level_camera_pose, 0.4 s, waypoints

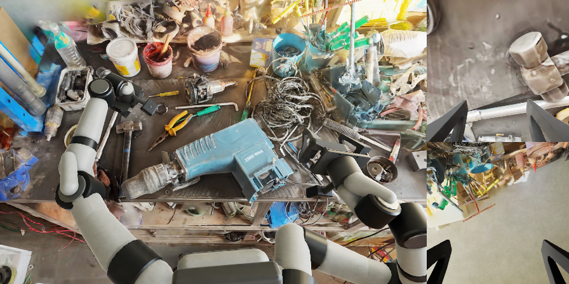R 237 572 304, -9 34 94, -96 -28 2, 89. L -308 852 568, -14 99 8, -44 1 -90, 59. Camera 906, -1 89 45, 100 2 0
R559643326491534594404472502089 L423713392486599508456501410059

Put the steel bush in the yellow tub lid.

L448713399490599504465500406064
